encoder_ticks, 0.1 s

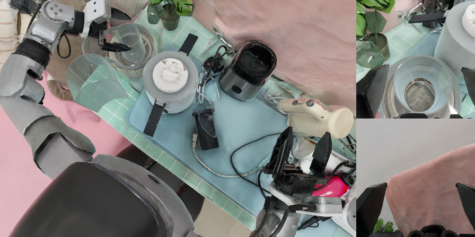R joints 10 -40 -18 -44 77 3 4, 267 -170 346, 85 36 39, 50 -79 -35, 76. L joints -18 77 -11 30 -49 0 -68, 297 282 160, 54 -65 -54, -77 -64 -1, 79. Camera 100 -26 765, 15 11 -98, 59 -81 0
2166,1591,1846,1550,2926,2086,2097,76,1844,2922,1924,2391,1493,2052,1272,79

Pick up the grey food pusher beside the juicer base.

2166,1591,1846,1550,2926,2086,2097,76,2006,2997,2042,2297,1400,1989,1243,80
